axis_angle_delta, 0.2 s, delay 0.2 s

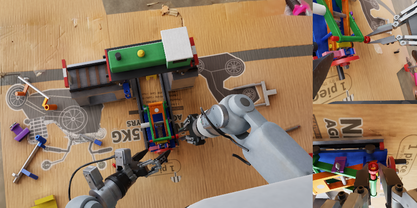R 301 -54 81, 8 40 -91, -100 4 -7, 15. L 266 23 125, 46 -77 -45, -27 -60 75, 101. Camera 110 65 1206, 26 -6 -96, -22 -98 0

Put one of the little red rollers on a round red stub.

right position: 0.0 0.0 0.2; rotation: 0.89 0.09 0.45 0.4; gripper: 0.0
left position: 0.0 0.0 0.0; gripper: 10.1
